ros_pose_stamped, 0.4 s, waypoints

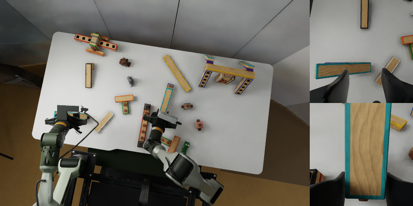R 311 -46 55, 76 -10 -64, -11 -99 2, 45. L 216 339 228, 45 10 -89, 16 -99 -3, 46. Camera 210 -23 1295, 11 2 -99, 18 -98 0
right_pose: {position: {x: 0.3109, y: -0.0460, z: 0.0549}, orientation: {x: 0.905, y: -0.049, z: 0.421, w: 0.031}}
right_gripper: {position: 0.0454}
left_pose: {position: {x: 0.2161, y: 0.3395, z: 0.2275}, orientation: {x: -0.968, y: -0.077, z: -0.235, w: 0.034}}
left_gripper: {position: 0.0456}

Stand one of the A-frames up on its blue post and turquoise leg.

right_pose: {position: {x: 0.3278, y: -0.0471, z: 0.0406}, orientation: {x: 0.907, y: -0.053, z: 0.418, w: 0.028}}
right_gripper: {position: 0.0465}
left_pose: {position: {x: 0.2163, y: 0.3394, z: 0.2276}, orientation: {x: -0.968, y: -0.077, z: -0.235, w: 0.034}}
left_gripper: {position: 0.0458}
